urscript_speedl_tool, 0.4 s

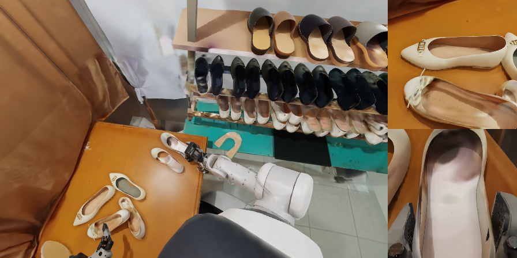R -55 910 288, -82 30 49, 51 0 86, 63. L -398 743 -122, -72 24 65, 66 -2 75, 120. Camera 953, 0 91 42, 100 0 0

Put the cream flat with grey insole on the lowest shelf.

speedl(in_tool([0.003, 0.000, -0.002, 0.00, 0.00, 0.00]), a=5) # right
rq_move(102) # right
speedl(in_tool([0.000, 0.000, 0.000, 0.00, 0.00, 0.00]), a=5) # left
rq_move(0) # left
